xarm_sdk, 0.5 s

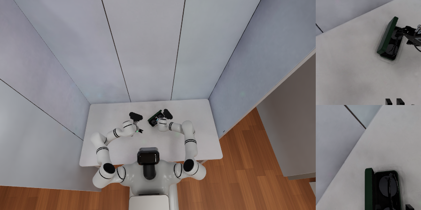R 495 -78 87, 50 5 -86, -70 -56 -44, 49. L 357 88 216, 30 -10 -95, -47 -88 -6, 13. Camera -114 -33 1474, 48 -3 -88, -6 -100 0
right.set_servo_cartesian([494.9, -78.1, 87.0, -152.8, -13.9, -58.6])
right.set_gripper_position(637)
left.set_servo_cartesian([356.5, 87.8, 216.4, -176.5, -17.8, -29.2])
left.set_gripper_position(169)

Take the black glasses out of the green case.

right.set_servo_cartesian([497.4, -79.6, 82.1, -153.4, -14.2, -58.4])
right.set_gripper_position(240)
left.set_servo_cartesian([356.7, 87.8, 216.5, -176.5, -17.8, -29.2])
